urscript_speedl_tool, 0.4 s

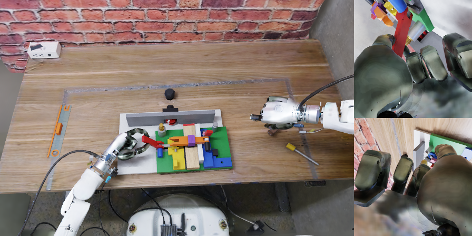R 293 889 474, -25 97 6, 85 25 -46, 26, tips 41 -142 239, 43 -177 239, 32 -140 150, 53 -143 142, 67 -149 120. L -112 1019 462, 99 9 13, -13 5 99, 20, tips -5 151 235, -6 184 235, 4 149 142, 22 154 132, 41 162 118. Camera 1123, 0 88 48, 100 0 0

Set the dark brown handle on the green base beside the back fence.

speedl(in_tool([0.001, 0.000, 0.000, 0.00, 0.00, 0.00]), a=5) # right
rq_move(177) # right
set_thumb([0.000, 0.000, 0.000]) # right
set_index([0.000, 0.000, 0.000]) # right
set_middle([0.000, 0.000, 0.000]) # right
set_ring([0.000, 0.000, 0.000]) # right
set_little([0.000, 0.000, 0.000]) # right
speedl(in_tool([-0.083, -0.013, 0.037, -0.06, 0.21, 0.02]), a=5) # left
rq_move(255) # left
set_thumb([0.000, 0.000, 0.000]) # left
set_index([0.000, 0.000, 0.000]) # left
set_middle([0.000, 0.000, 0.000]) # left
set_ring([0.000, 0.000, 0.000]) # left
set_little([0.000, 0.000, 0.000]) # left
